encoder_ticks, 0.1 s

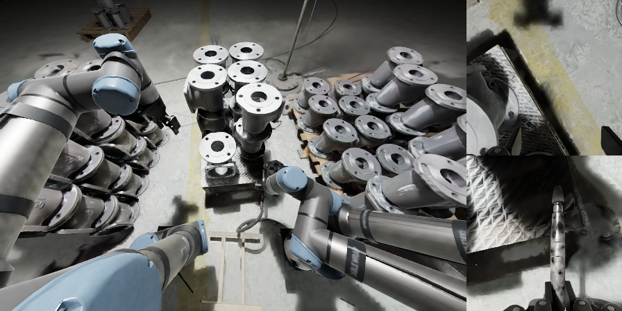R joints -26 -60 -152 -50 84 70, 259 -145 282, 15 7 -99, -11 -99 -9, 16. L joints -74 -83 -101 -87 90 -141, 453 293 500, -1 0 -100, 40 92 0, 79. Camera 82 -1 962, 47 2 -88, 2 -100 -1
1750,1361,321,1475,3003,2841,16,1202,1107,899,1059,3073,443,79

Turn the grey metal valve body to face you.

1515,1196,331,1606,2998,2648,0,1202,1107,899,1059,3073,443,79
